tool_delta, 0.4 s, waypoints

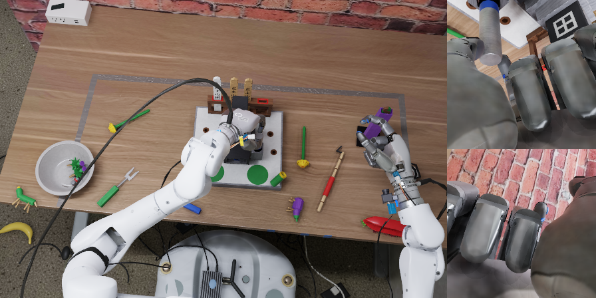R 336 1035 483, -86 -24 45, -36 -34 -87, 34, tips -26 -142 240, -22 -183 240, -2 -142 143, 18 -144 136, 36 -150 126. L 99 1188 531, 26 97 -2, 8 0 100, 19, tips -43 149 229, -44 177 230, -14 143 136, 7 145 130, 26 152 122. Camera 1352, 0 92 38, 100 0 0

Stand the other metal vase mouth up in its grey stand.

R544552634479516484502t500499500i500500500m500500500r500500500 L515455473498446502491t500500500m500500500l500500500
